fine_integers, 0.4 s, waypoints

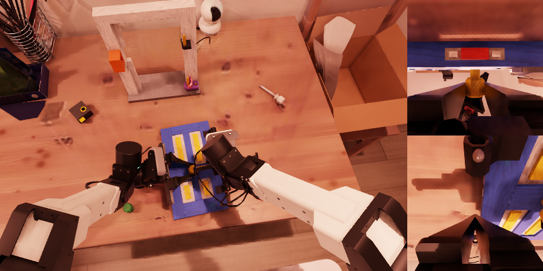R 385 -96 33, 50 3 -87, -5 100 1, 0. L 360 -8 42, 5 -94 -34, 100 5 1, 26. Camera 152 -4 752, 40 -7 -91, -16 -99 0
38473,-9571,3335,-582,26189,301,0,35994,-811,4238,14228,14811,-9901,2577

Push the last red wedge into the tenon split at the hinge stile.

35940,-12707,4335,-3511,27691,-988,0,36033,-410,2647,14127,15643,-9507,0
